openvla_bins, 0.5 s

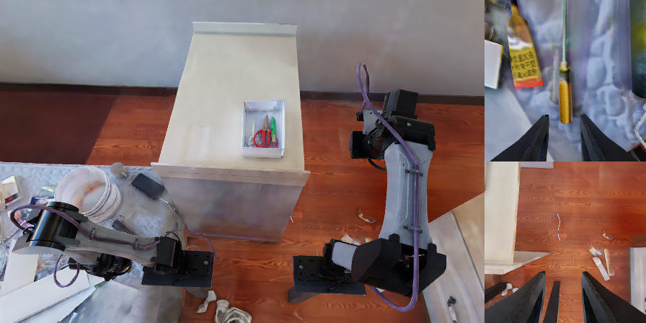R 324 -36 742, 3 6 100, 100 3 -4, 31. L -442 377 974, -15 41 90, 70 -60 39, 27. Camera 1071, 0 -53 -85

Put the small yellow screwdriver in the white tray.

128 128 128 128 128 128 92 128 128 128 128 128 129 75
